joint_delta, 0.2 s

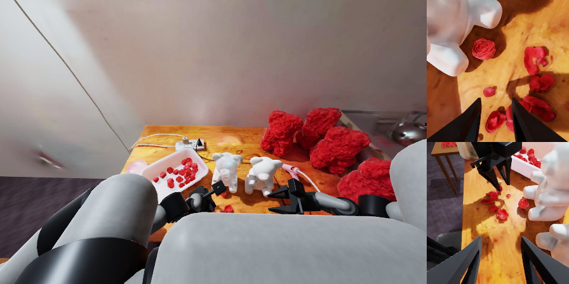R joints -21 94 -72 -123 19 -28 -25, 262 -140 159, 14 85 -50, 99 -17 0, 44. L joints 21 64 -35 -148 -2 49 -11, 302 71 52, 34 -42 -84, -87 -49 -11, 33. Torso joints 675. Base. Camera 64 61 661, 69 1 -72, 2 -100 1

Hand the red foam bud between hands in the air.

R500500500500500500500501 L418532449520489500441501 B500500500
